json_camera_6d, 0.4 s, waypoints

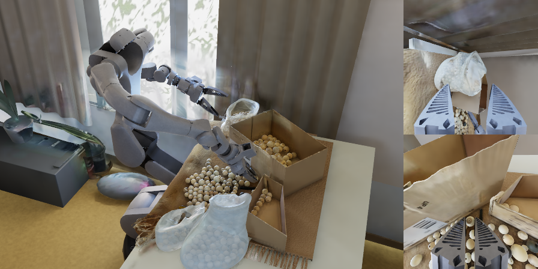R 228 187 1829, 56 52 65, 11 73 -68, 25. L 99 -147 2089, 88 48 -4, 34 -68 -65, 119. Camera 1232, 0 -83 -56
{"right": {"position": [0.228, 0.187, 1.829], "rotation": [0.824, -0.449, -0.346, 0.110, 0.726, -0.679], "gripper": 0.025}, "left": {"position": [0.099, -0.147, 2.089], "rotation": [0.335, -0.555, 0.762, 0.344, -0.680, -0.647], "gripper": 0.119}}

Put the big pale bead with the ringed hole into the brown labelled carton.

{"right": {"position": [0.208, 0.126, 1.775], "rotation": [0.815, -0.547, -0.190, 0.258, 0.637, -0.726], "gripper": 0.021}, "left": {"position": [0.099, -0.147, 2.089], "rotation": [0.335, -0.555, 0.762, 0.344, -0.680, -0.647], "gripper": 0.119}}
